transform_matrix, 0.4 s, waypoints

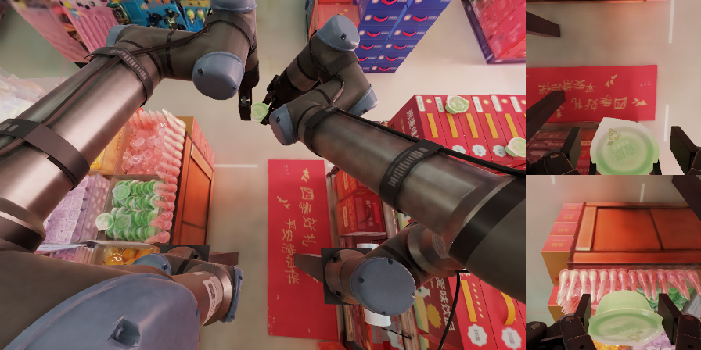R 470 7 429, 0 50 -87, -100 -1 0, 59. L 470 54 462, 0 0 -100, 100 0 0, 77. Camera 74 -6 1017, 32 2 -95, 2 -100 -2
right matrix: 0.007 -1.000 -0.003 0.470 -0.869 -0.007 0.495 0.007 -0.495 0.000 -0.869 0.429; gripper: 0.059
left matrix: 0.000 1.000 0.002 0.470 1.000 0.000 0.000 0.054 0.000 0.002 -1.000 0.462; gripper: 0.077

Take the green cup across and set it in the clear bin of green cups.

right matrix: 0.008 -1.000 -0.005 0.470 -0.868 -0.009 0.496 0.007 -0.496 0.000 -0.868 0.429; gripper: 0.046
left matrix: 0.001 1.000 0.001 0.470 1.000 -0.001 0.000 0.043 0.000 0.001 -1.000 0.451; gripper: 0.088
